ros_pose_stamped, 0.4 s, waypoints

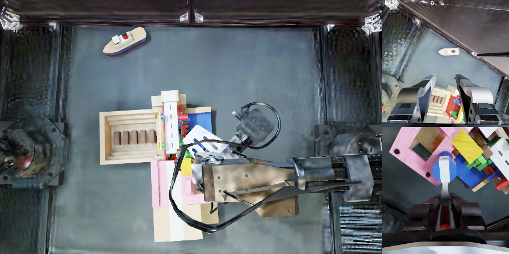R 0 -63 200, 16 -17 -97, 69 72 -1, 13. L 196 361 394, 44 -24 -86, 39 -81 43, 32. Camera 0 1 699, 12 0 -99, 1 -100 0
right_pose: {position: {x: -0.0004, y: -0.0635, z: 0.2004}, orientation: {x: 0.369, y: 0.921, z: -0.051, w: 0.109}}
right_gripper: {position: 0.0131}
left_pose: {position: {x: 0.1958, y: 0.3606, z: 0.3945}, orientation: {x: 0.933, y: 0.246, z: 0.188, w: 0.181}}
left_gripper: {position: 0.0322}

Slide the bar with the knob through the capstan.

right_pose: {position: {x: -0.0078, y: -0.0559, z: 0.2006}, orientation: {x: 0.370, y: 0.922, z: -0.046, w: 0.105}}
right_gripper: {position: 0.0000}
left_pose: {position: {x: 0.1958, y: 0.3607, z: 0.3943}, orientation: {x: 0.933, y: 0.247, z: 0.188, w: 0.180}}
left_gripper: {position: 0.0324}
